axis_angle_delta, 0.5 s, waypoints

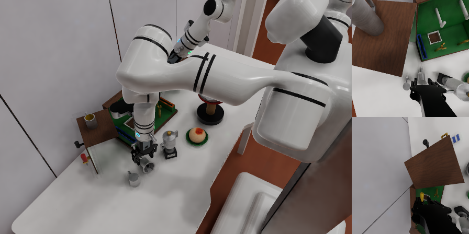R 473 -45 183, 51 29 -81, -86 9 -51, 26. L 359 216 63, 10 1 -100, -38 -92 -5, 45. Camera 6 583 849, 34 -56 -76, -85 -53 0

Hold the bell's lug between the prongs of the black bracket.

right position: 0.0 0.0 0.0; rotation: 0.05 0.93 -0.37 0.1; gripper: 2.6
left position: 0.2 -0.6 -1.2; rotation: -0.46 -0.78 0.41 1.8; gripper: 4.6
